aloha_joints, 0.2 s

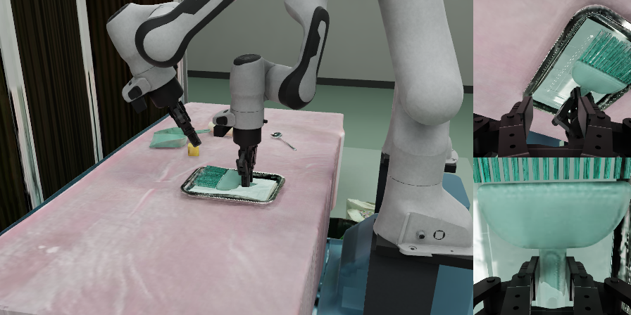R joints 18 30 21 -126 -23 152 10, 413 108 28, 0 0 -100, 2 -100 0, 23. L joints 2 19 2 -109 -13 104 -67, 513 237 185, -38 -25 -89, 53 -85 1, 40. Camera 76 1252 582, 28 -88 -38, -95 -30 -1
[0.040, 0.329, 0.035, -1.911, -0.234, 1.810, -1.166, 0.47, 0.307, 0.518, 0.374, -2.201, -0.394, 2.649, 0.183, 0.27]

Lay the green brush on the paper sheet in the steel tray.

[0.039, 0.329, 0.036, -1.911, -0.232, 1.814, -1.167, 0.47, 0.302, 0.509, 0.378, -2.210, -0.391, 2.650, 0.181, 0.04]
